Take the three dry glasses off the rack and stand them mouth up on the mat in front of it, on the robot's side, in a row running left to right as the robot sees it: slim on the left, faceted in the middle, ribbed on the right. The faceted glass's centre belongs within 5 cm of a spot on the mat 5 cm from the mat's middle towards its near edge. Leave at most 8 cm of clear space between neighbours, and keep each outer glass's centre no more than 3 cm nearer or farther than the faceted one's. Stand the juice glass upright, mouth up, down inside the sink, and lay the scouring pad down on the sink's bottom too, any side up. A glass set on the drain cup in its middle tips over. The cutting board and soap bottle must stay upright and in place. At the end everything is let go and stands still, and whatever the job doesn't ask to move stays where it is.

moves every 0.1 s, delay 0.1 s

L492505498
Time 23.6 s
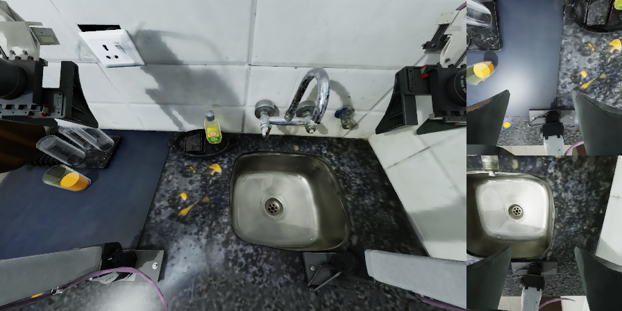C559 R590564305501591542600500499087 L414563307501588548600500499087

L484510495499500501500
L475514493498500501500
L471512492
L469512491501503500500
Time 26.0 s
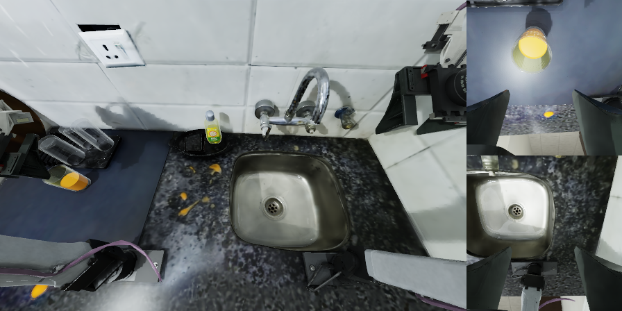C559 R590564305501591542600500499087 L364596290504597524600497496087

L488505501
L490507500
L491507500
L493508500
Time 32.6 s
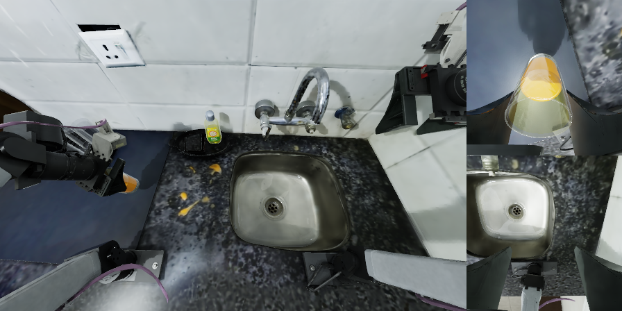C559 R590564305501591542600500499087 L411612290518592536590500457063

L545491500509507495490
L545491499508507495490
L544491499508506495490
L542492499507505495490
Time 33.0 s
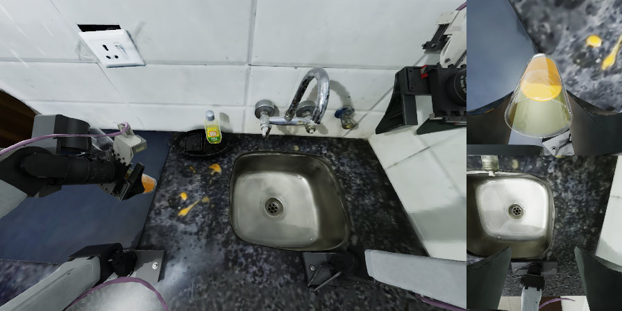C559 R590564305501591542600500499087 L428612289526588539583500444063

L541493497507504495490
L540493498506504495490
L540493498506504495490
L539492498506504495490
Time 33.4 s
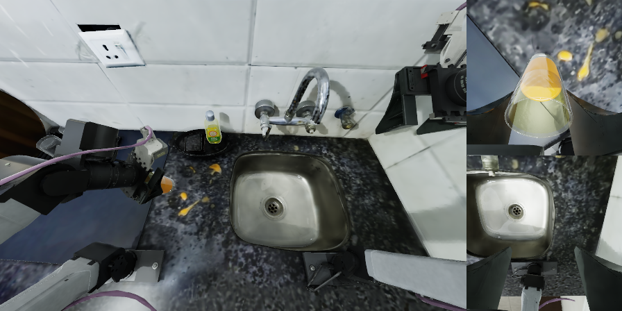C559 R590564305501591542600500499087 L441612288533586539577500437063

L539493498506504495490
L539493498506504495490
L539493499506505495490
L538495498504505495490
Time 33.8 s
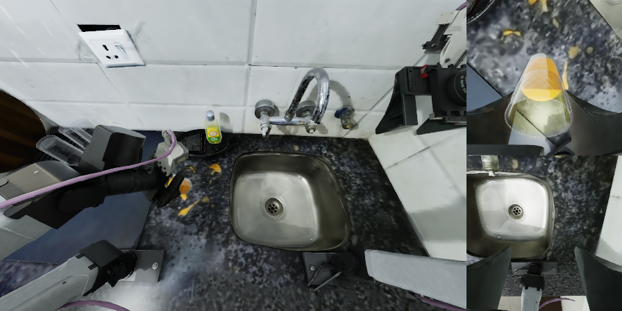C559 R590564305501591542600500499087 L457611287541582540570500428063

L538496499504505496490
L539496499504505495490
L539494500504505495490
L540492501505505495490
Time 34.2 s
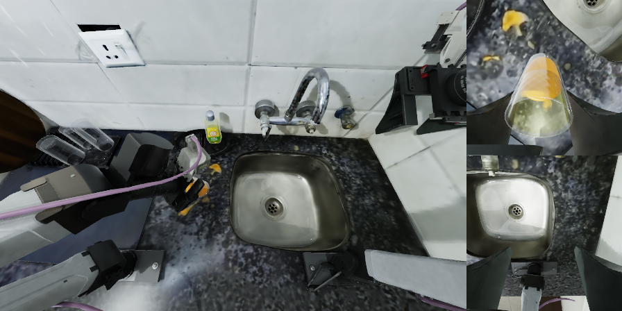C559 R590564305501591542600500499087 L471612286548579538562500422063

L541490502505506494490
L543485504506506493490
L545482505506506492490
L548479506507506491490
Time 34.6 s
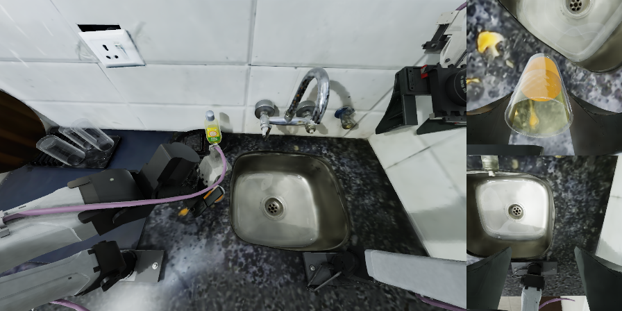C559 R590564305501591542600500499087 L483616283553578533554499416063

L549481507506506492490
L548485506505506494490
L546491506503505496490
L545495505503504498490
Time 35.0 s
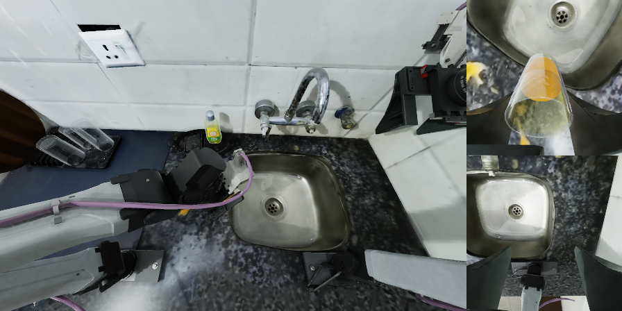C559 R590564305501591542600500499087 L496618282557577529546499411063

L542501506502502500490
L540505506501501502490
L535509507499499504490
L532512507499497505490
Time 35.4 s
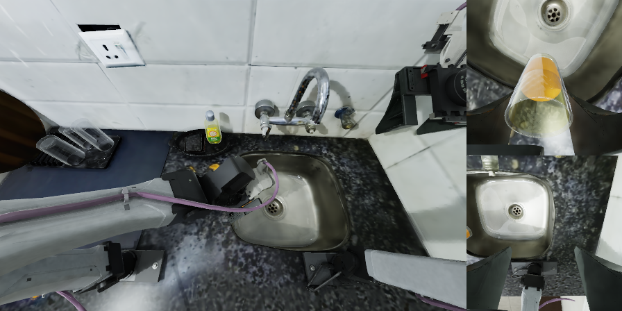C559 R590564305501591542600500499087 L507626280552582523542499409063

L528516506498496507490
L525519505497496509490
L524520505497495509490
L525521506497495508490
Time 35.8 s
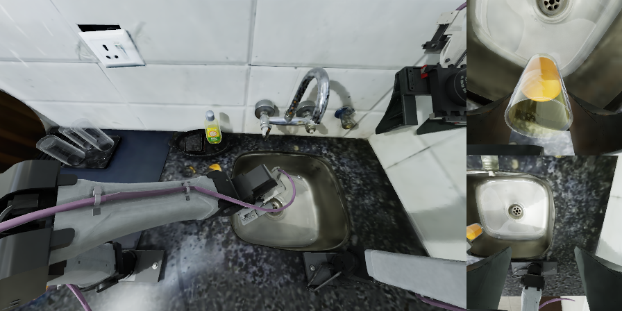C559 R590564305501591542600500499087 L512636279540589519543500410063

L525521506497495508490
L525522505496496508490
L524524505497496507490
L523525505497496506490
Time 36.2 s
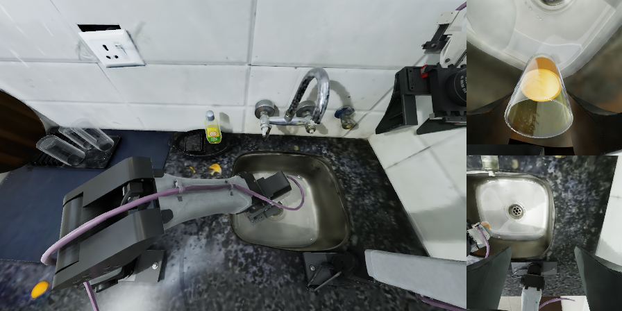C559 R590564305501591542600500499087 L516650277523596512547500412063

L520526505498497504490
L517526505499497503490
L514514505
L513511505
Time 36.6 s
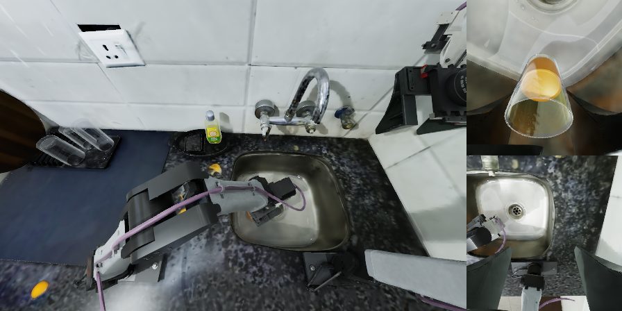C559 R590564305501591542600500499087 L519663277514599508549500413063

L513509507502499497490
L514511508503499496490
L513507508503500497490
L511505507503500497490
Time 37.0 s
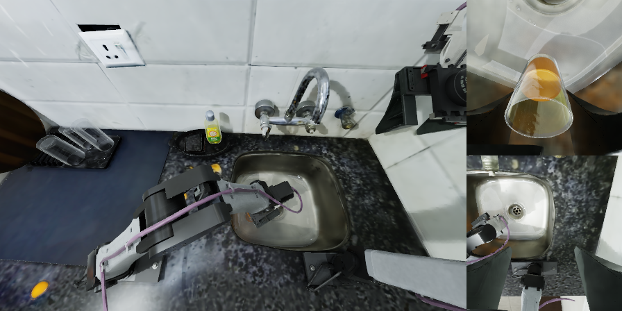C559 R590564305501591542600500499087 L519669276513599508550500413063

L512503507503500496490
L513502508503500496490
L509502506502500498490
L508503506
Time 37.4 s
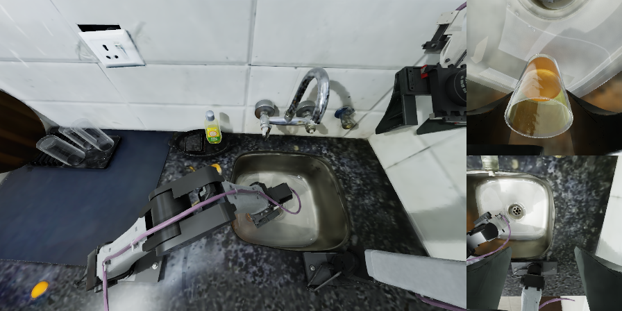C559 R590564305501591542600500499087 L520673277513599508550501413063

L510502507502500497490
L513501507503500496490
L510502506502500497490
L508502505
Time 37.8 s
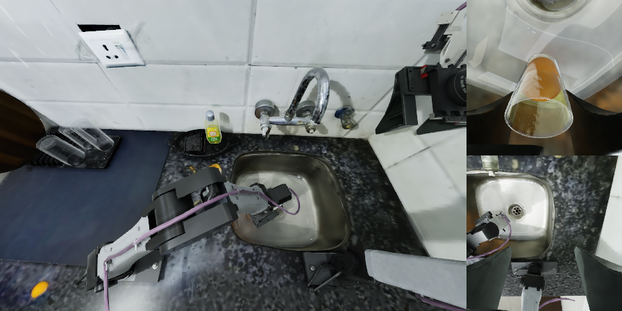C559 R590564305501591542600500499087 L520674277514599509550501413063

L507501505
L507501505
L506501504
L505501504
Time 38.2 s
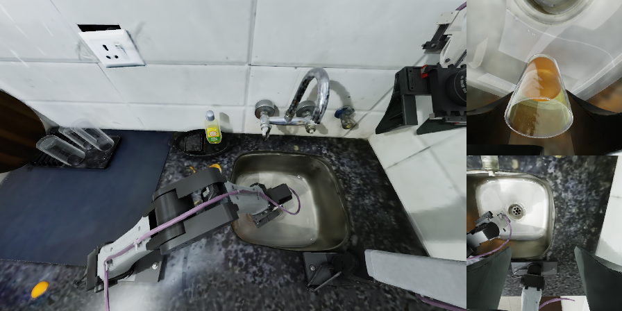C559 R590564305501591542600500499087 L521674277515598509550501413063

L504501503
L502501503
L501501502
hold
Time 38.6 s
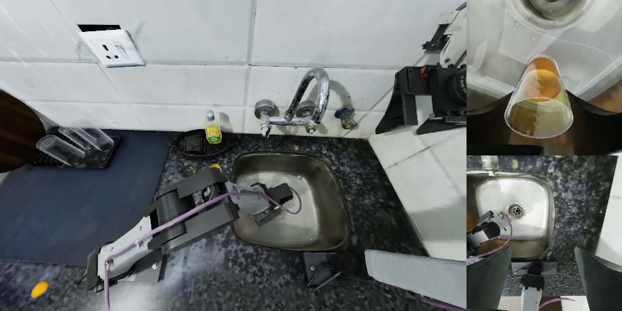C559 R590564305501591542600500499087 L522675278516598510550501413063

hold
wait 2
L499501500500500500520
L499501500500500500520
L499491499500500500517
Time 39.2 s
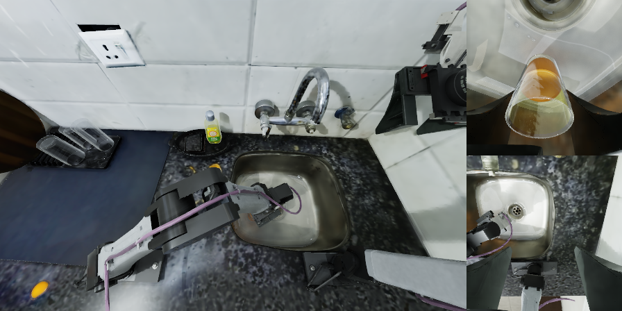C559 R590564305501591542600500499087 L522675278516598510550501413072

L499479499
L499468499
L500457500
L503445502502500496493
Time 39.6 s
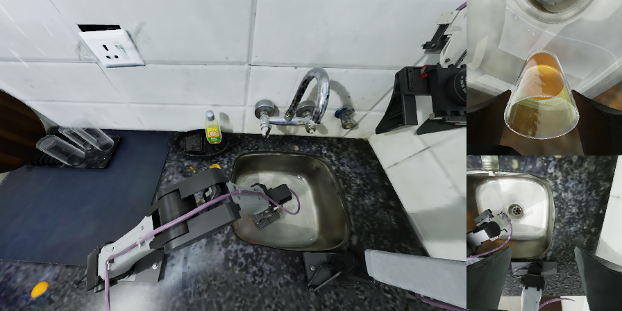C559 R590564305501591542600500499087 L520675277512599508550501413081

L505437502503500494493
L500432499504501494500
L494432497503501494500
L490431494504502494500
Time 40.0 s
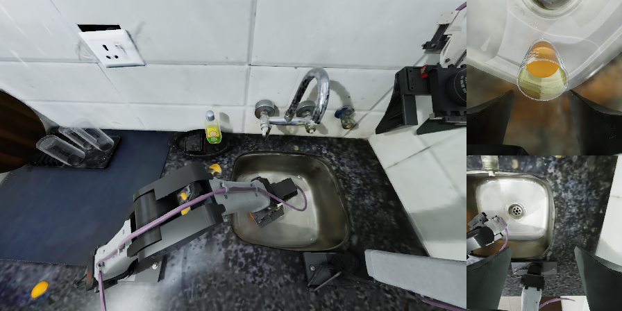C559 R590564305501591542600500499087 L521661277515598510550501413075

L489429493504503493500
L484431496505501492500
L481435500505500491500
L475444507506496492500
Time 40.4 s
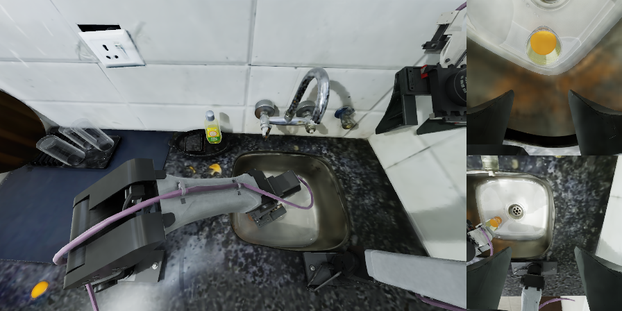C559 R590564305501591542600500499087 L518642276521597512549500413075

L471453511506493492500
L465463520506489492500
L463469525507486492500
L464473528508483491500
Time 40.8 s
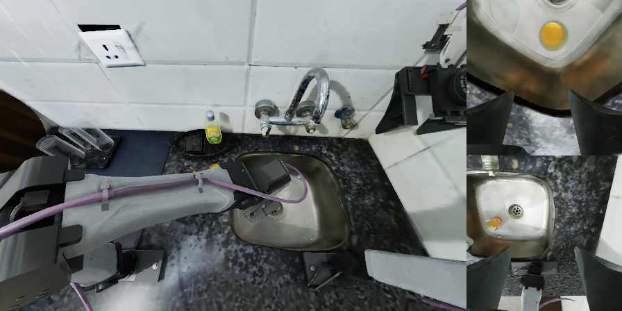C559 R590564305501591542600500499087 L510631279528594518554501416075

L464476528508482491500
L463479528508481491500
L462482529508480491500
L462483528508480492500
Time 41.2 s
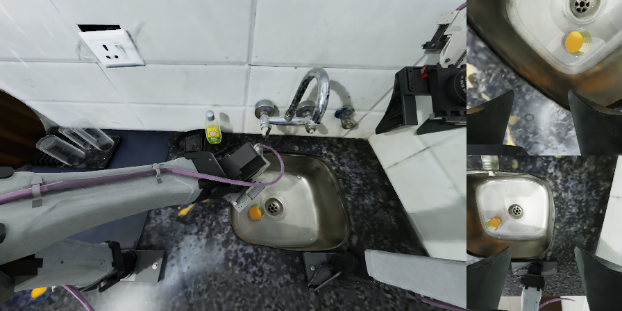C559 R590564305501591542600500499087 L501627289531590531568501426075

L462484528508480493500
L462484528509481493500
L462484528510481493500
L461484527510480494500
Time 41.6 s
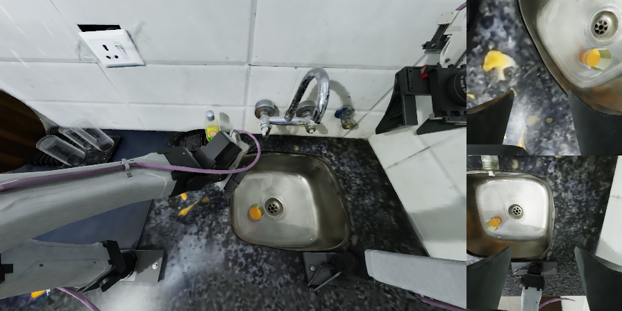C559 R590564305501591542600500499087 L493625297531585542579501439075

L461484527510480494500
L461485527510480495500
L461485527510480495500
L461485527509481496500
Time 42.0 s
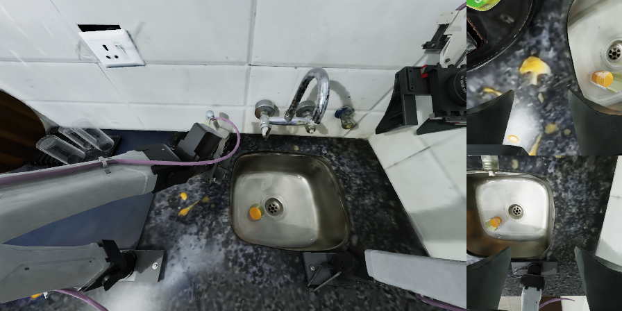C559 R590564305501591542600500499087 L482622309525578557590502457075

L461485527509481496500
L462485527510481497500
L462485526510481497500
L462485526509481498500
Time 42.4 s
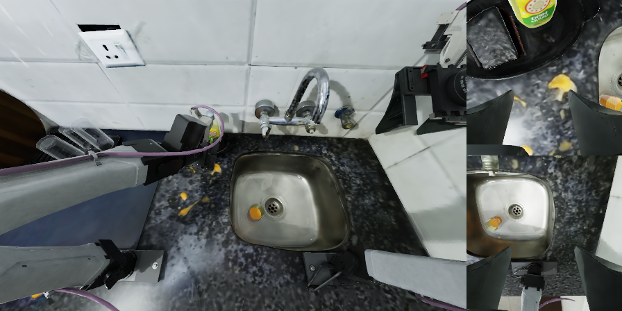C559 R590564305501591542600500499087 L473620320516572567597502475075

L462486526507481498500
L473489517505486499500
L478489518505487499500
L482488521506488498500
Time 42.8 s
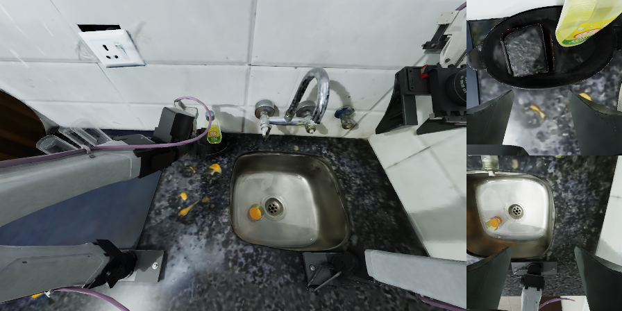C559 R590564305501591542600500499087 L464619327505568573599503490075

L480486524507487498500
L484486519506490498500
L487489516505491499500
L490491515505493499500
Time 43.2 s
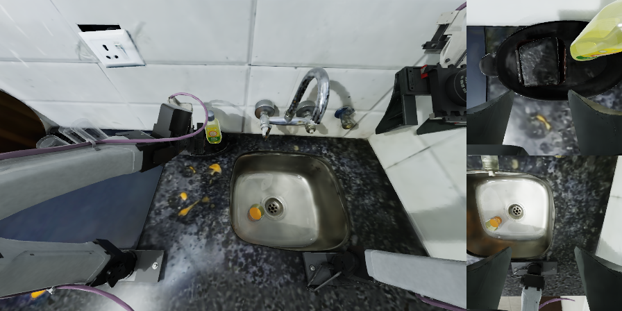C559 R590564305501591542600500499087 L460619332499566575600503499075

L491492515505493498500
L491492513505494498500
L491491512504494498500
L493492511504495499500
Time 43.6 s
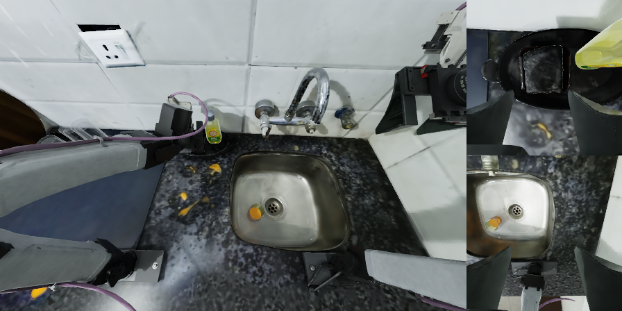C559 R590564305501591542600500499087 L458620335496565576600503503075

L495494510504496499500
L496494509503496498500
L495492507503497498500
L495490506503497498500
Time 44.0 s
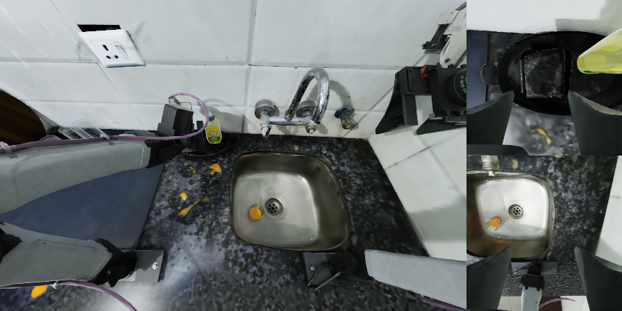C559 R590564305501591542600500499087 L458621336495565576600503504075

L495488506504497498500
L496488505503497498500
L496489505503497498500
L495489505503497498500
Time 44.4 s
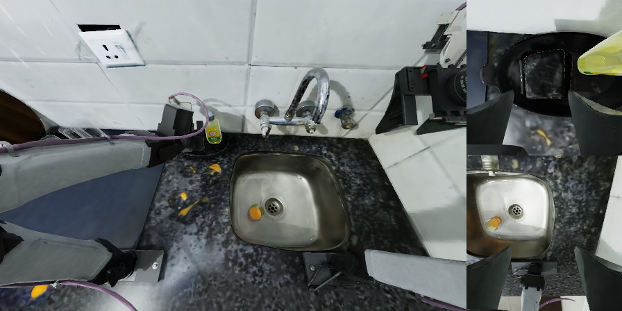C559 R590564305501591542600500499087 L458622337495564576600503505075

L496490504503498499500
L497490503503498499500
L499491502
L500491502
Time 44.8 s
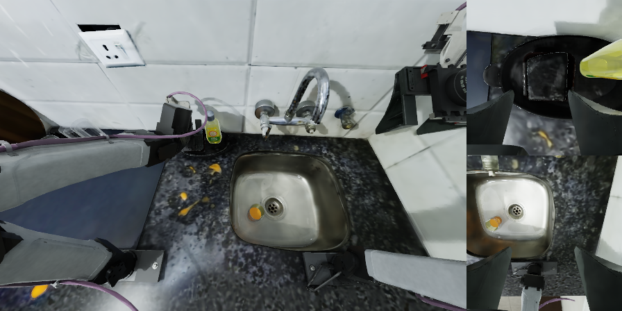C559 R590564305501591542600500499087 L457621337493564577600502507075

L500492501
L500493501
L500495501
L500498500
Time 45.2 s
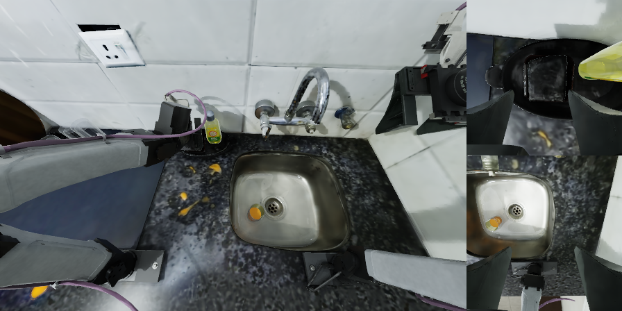C559 R590564305501591542600500499087 L457619338493563578600502507075

L501500500
hold
L502506502
L503512505
L503520505498501501500
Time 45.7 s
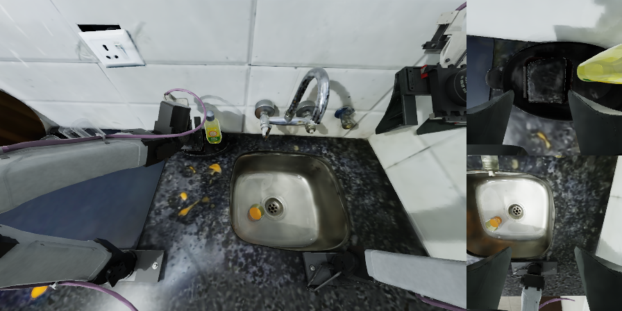C559 R590564305501591542600500499087 L457618339494561579600500508075

L502528503496501502500
L501531500494501503500
L501529499494501503500
L501526500495501502500
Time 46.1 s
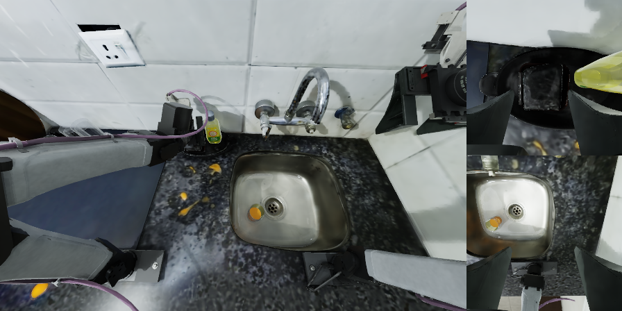C559 R590564305501591542600500499087 L459620341494559580600499508075

L501526500496502502500
L501525499495502502500
L501527498494502503500
L501529497494502503500
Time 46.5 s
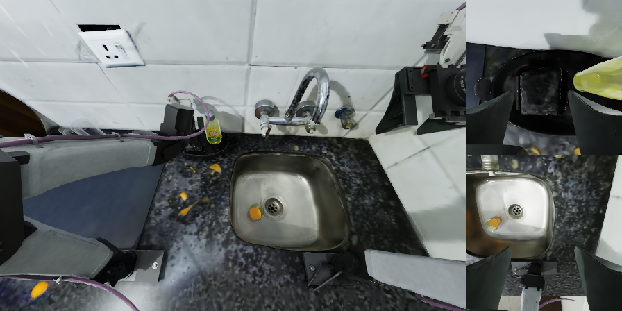C559 R590564305501591542600500499087 L459622343494559581600499508075

L501525497495502502500
L500521496495502502500
L500520495495502502500
L500520495495502503500
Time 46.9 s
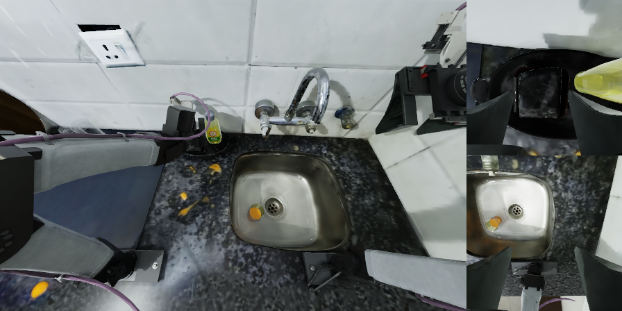C559 R590564305501591542600500499087 L459624343494559581600499508075

L500521495494502503500
L500521494494502503500
L500517495495502502500
L500510496497502501500
L500506497
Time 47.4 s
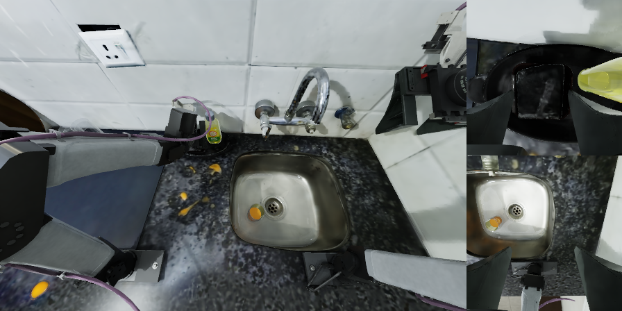C559 R590564305501591542600500499087 L459628343494561579600500508075

L500505497
L499504497
L499503497
L499503497
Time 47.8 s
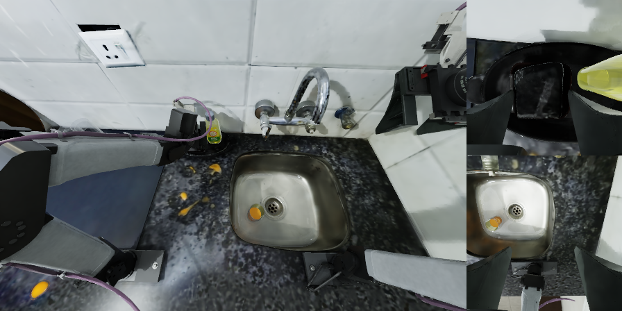C559 R590564305501591542600500499087 L460628343495562578600501506075

L499503498
L499503498
L499503498
L499503498
L499503498
L499503498
L499503498
L499502498
L499502498
L499502498
L499502498
L499502498
L499502498
L499502498
L499502499
L499502499
L499502499
L499501499
L499502499499500500494
L499501499499500500494
L500501499500500500488
L500501499500500500488
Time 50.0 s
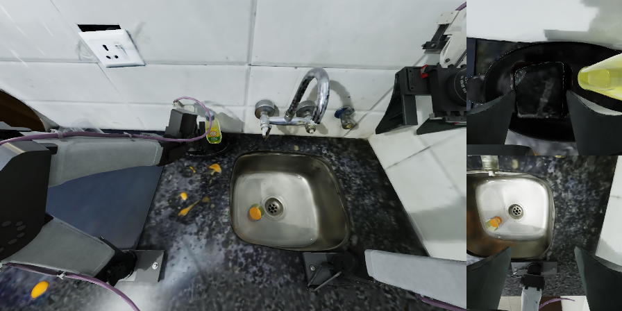C559 R590564305501591542600500499087 L459628342495562578600501506069

L500501499499500500488
L501500500500500500488
L502500500500500500488
L502500500500500500488
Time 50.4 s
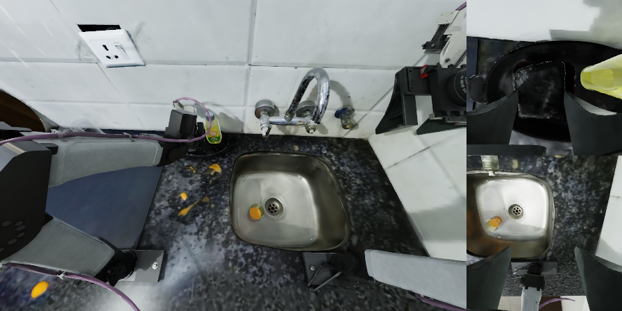C559 R590564305501591542600500499087 L459629342494562578600502507061

L502500500500500500494
L502500500500500500494
L502500500500500499494
L502500500500500499504
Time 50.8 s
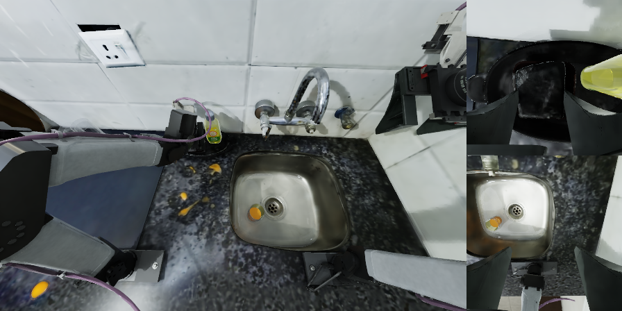C559 R590564305501591542600500499087 L459629342494562578600502507061

L502500500
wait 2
L502489502502500498500
L503479503505500497500
L503464505509500496500
L504451506512500494500
L501440502514500493500
L499434499515500493500
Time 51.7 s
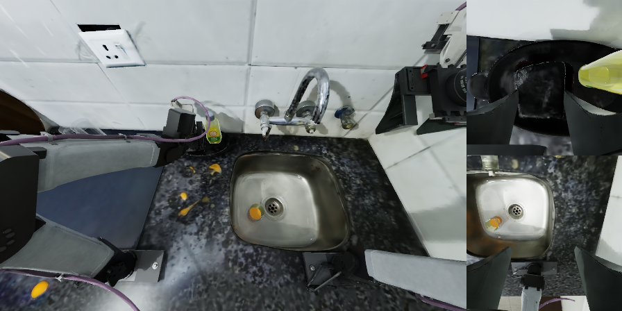C559 R590564305501591542600500499087 L459625341495561579600500506061

L493448487510500495500
L488466478504501497500
L491481470501504499500
L498484470501507499500
